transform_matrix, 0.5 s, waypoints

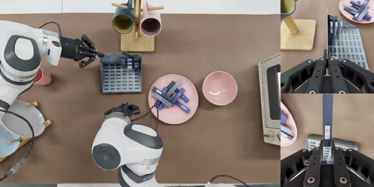R 478 60 101, 38 -6 -92, -15 98 -13, 18. L 683 157 132, 1 -77 -63, -100 -1 0, 3. Camera 439 -1 854, 12 0 -99, -1 -100 0
right matrix: -0.911 -0.154 0.383 0.478 -0.192 0.979 -0.062 0.060 -0.365 -0.130 -0.922 0.101; gripper: 0.018
left matrix: 0.008 -1.000 0.009 0.683 -0.634 -0.012 -0.773 0.157 0.773 0.001 -0.634 0.132; gripper: 0.003

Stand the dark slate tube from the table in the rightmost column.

right matrix: -0.661 -0.145 0.736 0.468 -0.348 0.929 -0.129 0.050 -0.665 -0.341 -0.664 0.144; gripper: 0.000
left matrix: 0.010 -1.000 -0.001 0.682 -0.642 -0.006 -0.766 0.160 0.766 0.009 -0.642 0.127; gripper: 0.000
